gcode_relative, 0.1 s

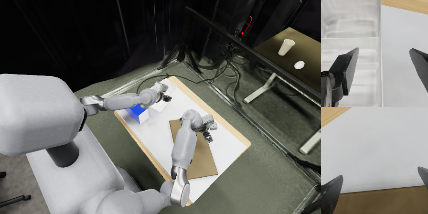R 656 -149 58, 48 -26 -84, -51 -86 -2, 88. L 610 222 135, 68 22 -70, 28 -96 -3, 60. Camera 100 -319 1100, 36 43 -83, 77 -64 0

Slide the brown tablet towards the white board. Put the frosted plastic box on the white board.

T1 G91 G1 X0.3 Y0.0 Z-0.2
T2 G91 G1 X0.2 Y0.3 Z-0.4 A0.1 B0.0 C0.0 S58.6
